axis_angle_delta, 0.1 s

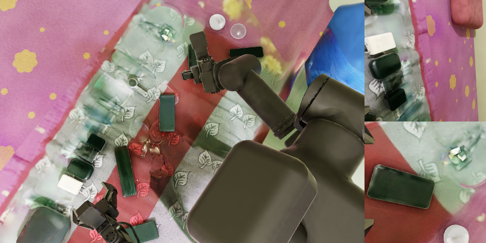R 345 -325 78, 33 -25 -91, -59 -81 1, 95. L 369 224 145, 82 -11 -56, -15 -99 -2, 107. Camera 155 28 1224, 11 -15 -98, -80 -60 0

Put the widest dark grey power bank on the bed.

right position: 1.5 -1.4 -0.4; rotation: 0.29 0.26 -0.92 5.9; gripper: 9.3
